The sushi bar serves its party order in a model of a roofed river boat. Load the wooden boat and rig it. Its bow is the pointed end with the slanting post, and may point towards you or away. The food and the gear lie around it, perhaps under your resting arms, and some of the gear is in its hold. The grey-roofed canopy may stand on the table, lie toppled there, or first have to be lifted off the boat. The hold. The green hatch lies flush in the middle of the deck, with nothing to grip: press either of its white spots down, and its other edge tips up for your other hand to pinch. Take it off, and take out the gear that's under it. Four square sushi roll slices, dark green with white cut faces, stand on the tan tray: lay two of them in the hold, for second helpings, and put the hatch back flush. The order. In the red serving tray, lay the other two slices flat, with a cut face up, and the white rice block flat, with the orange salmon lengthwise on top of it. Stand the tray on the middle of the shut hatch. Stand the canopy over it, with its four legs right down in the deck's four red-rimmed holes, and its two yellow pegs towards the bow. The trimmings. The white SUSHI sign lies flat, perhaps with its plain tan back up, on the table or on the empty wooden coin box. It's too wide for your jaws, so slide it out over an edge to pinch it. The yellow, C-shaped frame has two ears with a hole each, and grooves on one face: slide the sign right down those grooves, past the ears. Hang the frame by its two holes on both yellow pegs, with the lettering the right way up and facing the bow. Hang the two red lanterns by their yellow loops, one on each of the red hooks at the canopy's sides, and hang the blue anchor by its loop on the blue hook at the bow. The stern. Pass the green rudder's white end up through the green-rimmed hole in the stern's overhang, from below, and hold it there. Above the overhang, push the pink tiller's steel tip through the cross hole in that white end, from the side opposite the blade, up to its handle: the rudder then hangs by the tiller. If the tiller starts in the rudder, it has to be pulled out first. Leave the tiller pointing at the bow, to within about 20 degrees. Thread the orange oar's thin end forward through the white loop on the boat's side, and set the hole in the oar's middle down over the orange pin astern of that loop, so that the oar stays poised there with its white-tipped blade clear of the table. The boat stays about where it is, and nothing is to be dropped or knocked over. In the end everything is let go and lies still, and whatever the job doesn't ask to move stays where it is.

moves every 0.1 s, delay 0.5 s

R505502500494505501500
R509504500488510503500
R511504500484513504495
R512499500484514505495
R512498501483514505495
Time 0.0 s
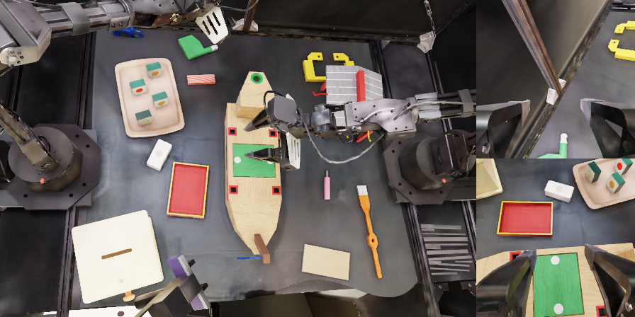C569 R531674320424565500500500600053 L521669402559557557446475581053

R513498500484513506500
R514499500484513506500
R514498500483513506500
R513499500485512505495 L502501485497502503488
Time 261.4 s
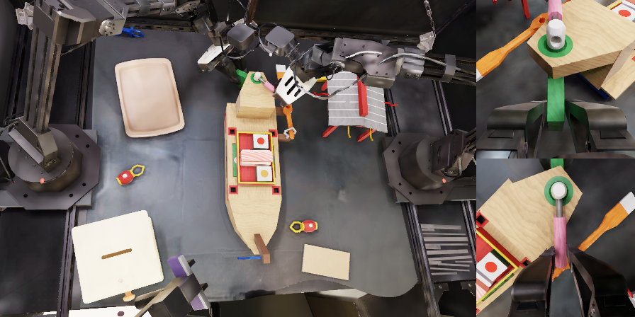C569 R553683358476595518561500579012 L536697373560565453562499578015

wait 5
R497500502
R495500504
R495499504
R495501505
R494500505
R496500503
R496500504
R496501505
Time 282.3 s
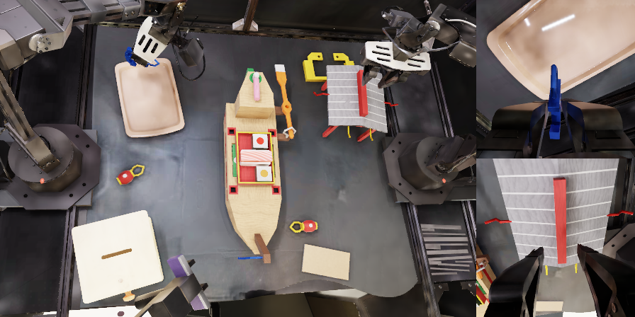C569 R610673363500600501600500493037 L471692377469595495531515594010

L521497459490508490491
L521498458489508490491
L520499457488508490491
R499501501 L519499459489508490491
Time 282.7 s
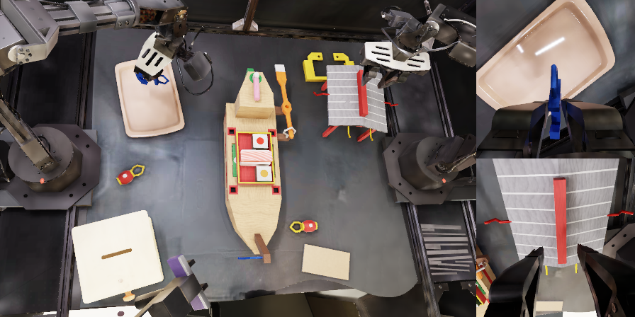C569 R610674363500600501600500493037 L478691365479597488539519590010

L519499459489508490491
L519499457489509490491
L518499458489508491491
L517498457489508490491
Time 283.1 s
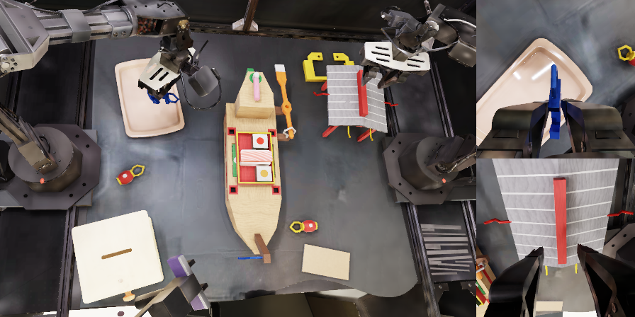C569 R610674363501600500600499493037 L487690351492597477551524582010

L517498456488508490491
L516498458489508491491
L516498457489508490491
L515499455488508490491
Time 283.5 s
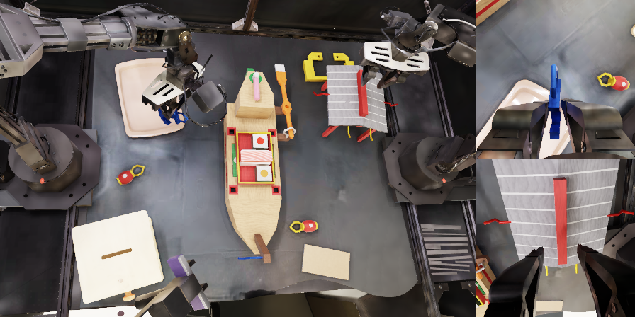C569 R610674363501600500600499493037 L493689338501595467562525574010

L515498457488507490491
L514498457488506491491
L514499455488506491491
L513500454488506491491
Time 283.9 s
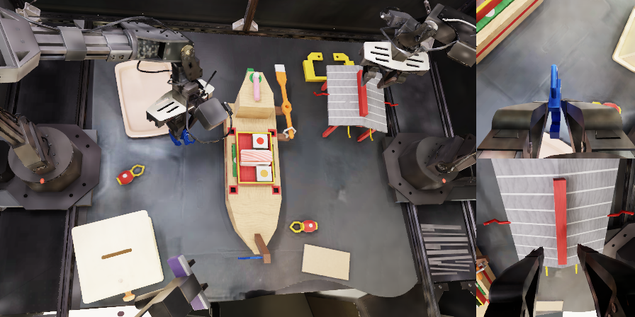C569 R610674363501600500600499493037 L500688325508590457572525565010

L513501454488506491491
L512503454488505491491
L512504454488505492491
L508504466491503495491
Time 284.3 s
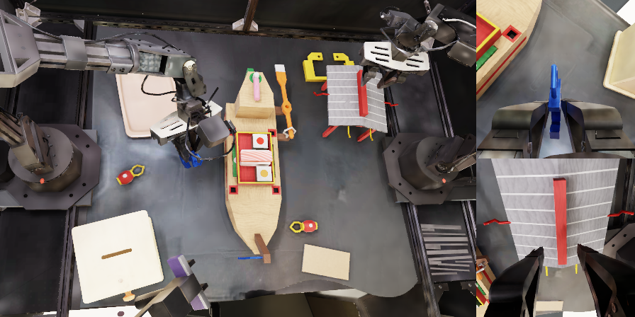C569 R610674363501600500600499493037 L505687312515583446580522556010

L508506466492502496491
L509509463491502494491
L511509456490503493491
L507508468493503496491
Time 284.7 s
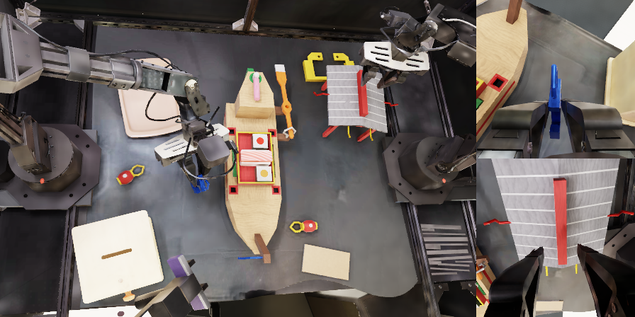C569 R610674363501600500600499493037 L511686298522574436586516548010

L509508469492503496491
L512509466491505494491
L513509461490505493491
L510506470492504496491
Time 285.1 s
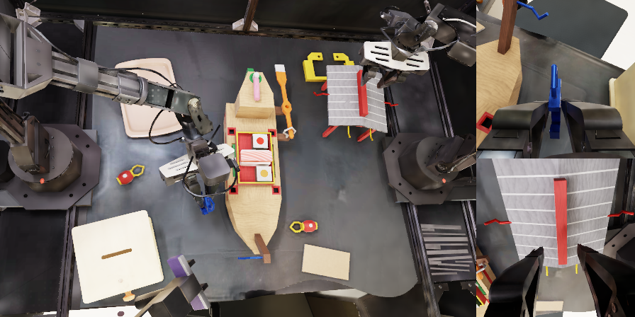C569 R610674363501600500600499493037 L515687287526566429590511543010

L512502475493503496491
L512502478493502495491
L511502478493502496491
L509501479494503497491
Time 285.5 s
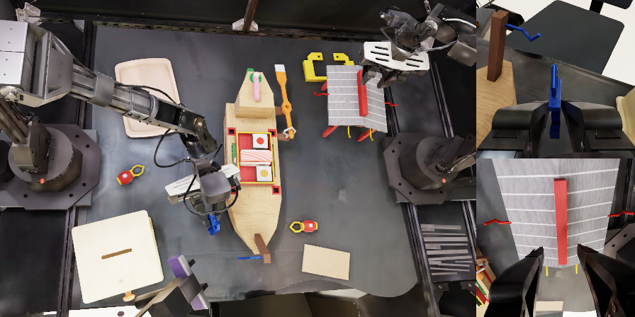C569 R610674363501600500600499493037 L519690276527558423592506538010

L508500483495502497491
L506501486496502498491
L506500487496502498491
L506500487496502498491
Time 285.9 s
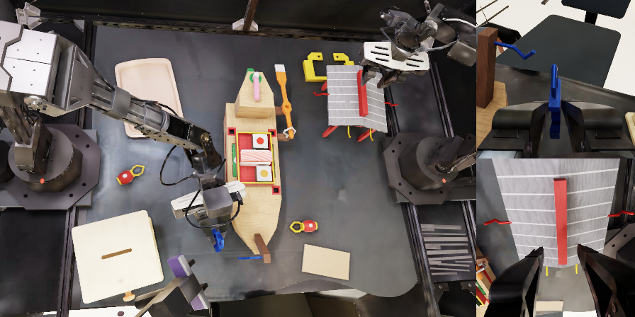C569 R610674363501600500600499493037 L523692269528551418594503534010

L505500487496502498491
L505500487496502498491
L504500490497501499491
L502499493
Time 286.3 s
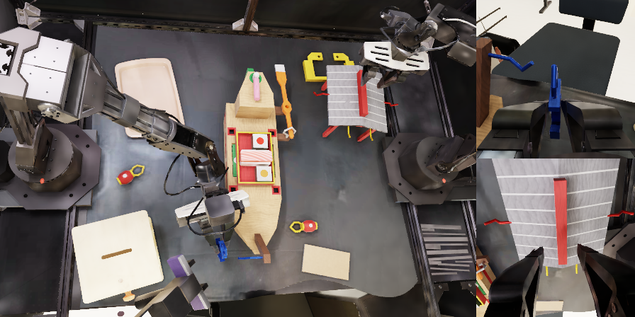C569 R610674363501600500600499493037 L525692264527547416595500531010

L502498495
L502499495
L502499496
L502499496
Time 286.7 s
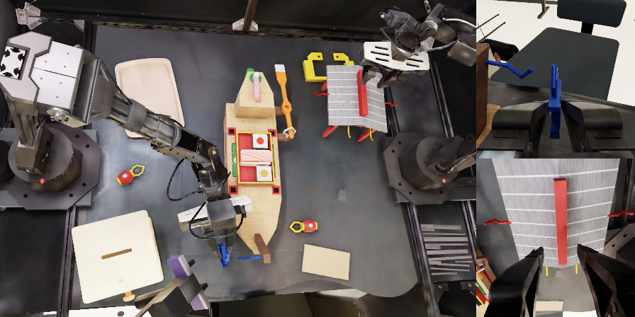C569 R610674363501600500600499493037 L526693262527545415596499529010

L502499495
L501499495
L502499496
L502499495
L502499496
L502499496
L502499496
L510499493499499500491
L517500492499497501491
L514499493499497501491
L514501494
L514503494499498501491
L515503495
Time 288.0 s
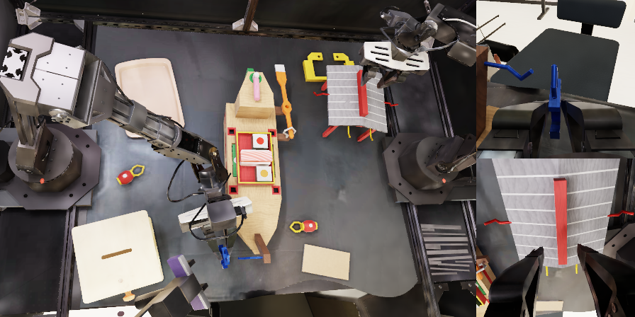C569 R610674363501600500600499493037 L527693261527544414596499529010

L511504495
L509505497
L507505498
L507506499
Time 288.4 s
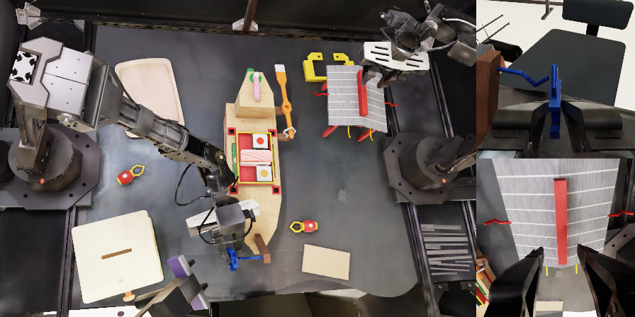C569 R610674363501600500600499493037 L531693260529544415595499532010

L506505499
L504502499
L502500499
L501499499
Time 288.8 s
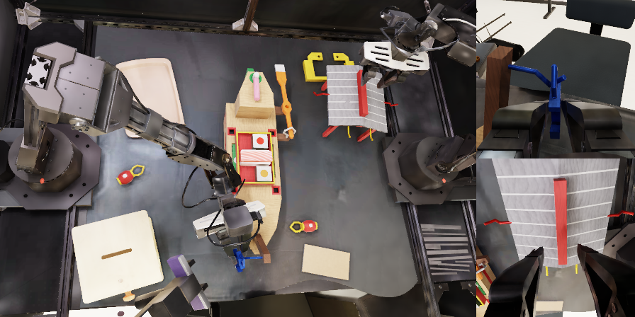C569 R610674363501600500600499493037 L535695260529544415595499533010

L500499499
L500498499
hold
L500498499
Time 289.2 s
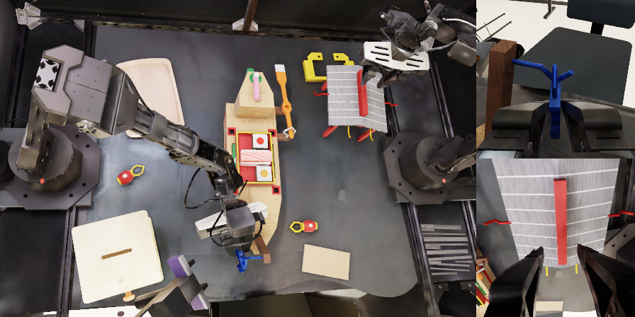C569 R610674363501600500600499493037 L536697259529544415594500533010

L500498499
L500498499
L500498499
L500498498
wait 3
R501515501501499500500 L500499500500499499514
R503530503501497501500 L500499500500499500513
R504528502 L500500500499499500510
R504526501 L495494511
R504526499 L491489522
R503520499 L489485531
R503511498 L490483537
R503505498 L484485526500499509507
R504504498 L479488516500498517507
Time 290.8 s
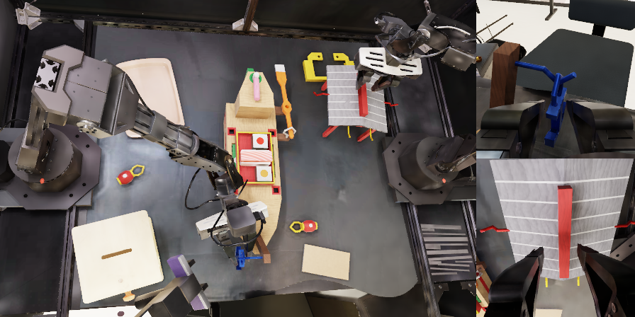C569 R610680364499600501600501495037 L536696259530543415594500533021

R503504498 L476492510501498522510
R503504498 L475495509502498523506
R503504498499500499463 L476498511503497522508
R503503498499500499463 L477498513504496521505
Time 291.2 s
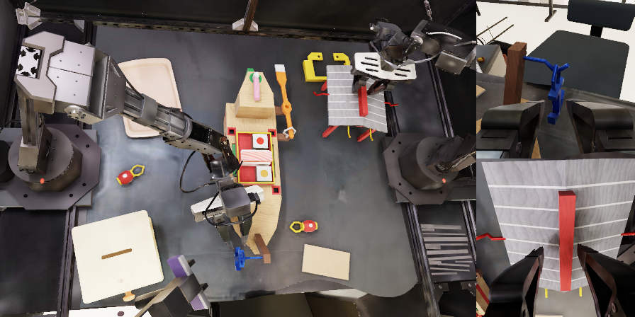C569 R610685365499600502600501495037 L533691269530543415594500534022

R504504498499500498476 L477501514505494521507
R503504498499500499487 L477502515505494522505
R503504498499500499487 L478504515506494521506
R504504498499500498487 L478505516507493521500
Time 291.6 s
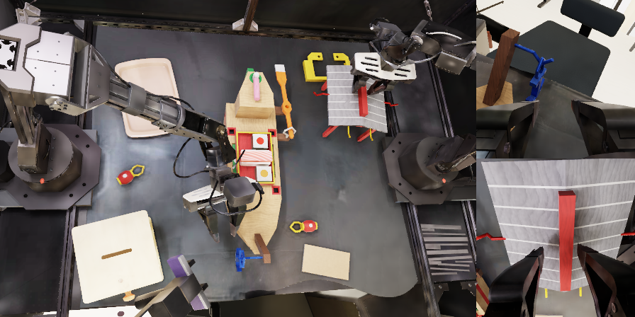C569 R610685365499600502600501495030 L525688271520549415590525536033

R503504498 L479506517508492520500
R503504498 L479508517508492520500
R503504499 L479510517508492520500
R503504499 L480510517508491520500
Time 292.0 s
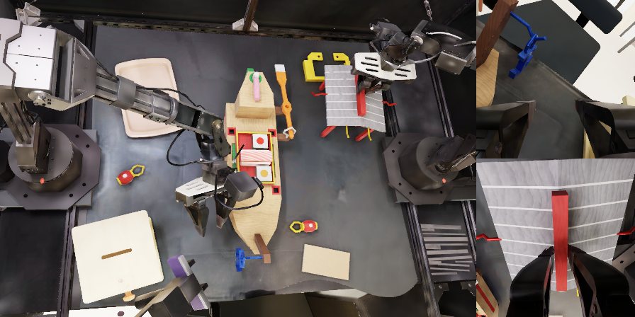C569 R610685364499600501600501495014 L517688275512556418577546543042

R503504498 L479511518509491519500
R503504498 L479511518510491519500
R504504498 L479512519510490519500
R503504499 L479512519510490519500
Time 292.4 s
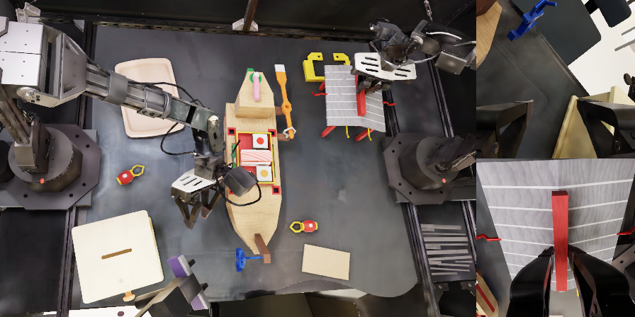C569 R610685364499600501600501495014 L510690280503564423559561554044

R503504499 L479512519510490518500
R503504498 L478512519511490518500
R503504498 L478511519511489518500
R504504498 L479510519512489517500
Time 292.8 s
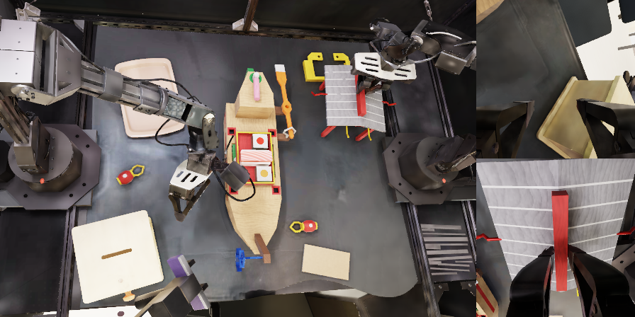C569 R610685364499600501600501495014 L503693285495571430536567565044

R503503499 L479510520512489517500
R503504499 L479510520512489516500
R503504498 L479510520513489516500
R503504499 L480509520513488516500
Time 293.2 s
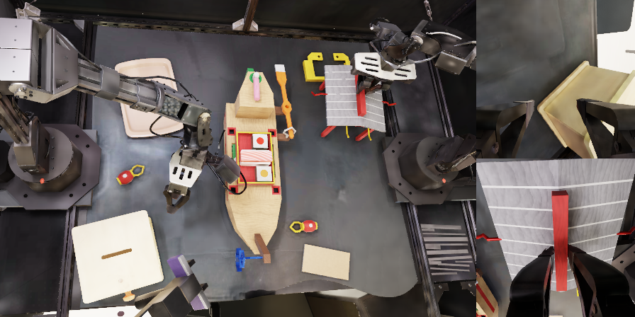C569 R610685364499600501600501495014 L496697290487576436512565575044

R503504499 L480509520514488516500
R503504499 L480508521514488515500
R503504498 L480507521514488514500
R503504498 L479507521515488514500
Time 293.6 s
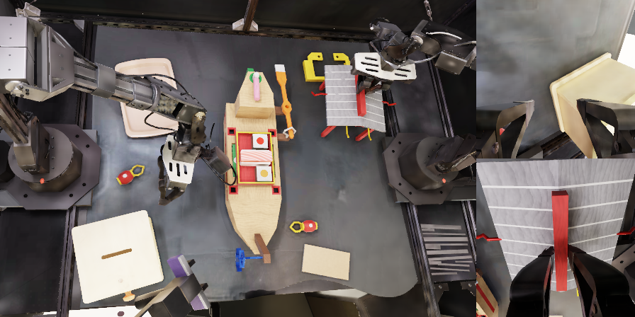C569 R610685364499600501600501495014 L489699296479580444488554583044

R503504498 L485506515510492510500
R503504499 L487505513509493508500
R503504498 L487505513510493509500
R503503499 L487505514510493509500
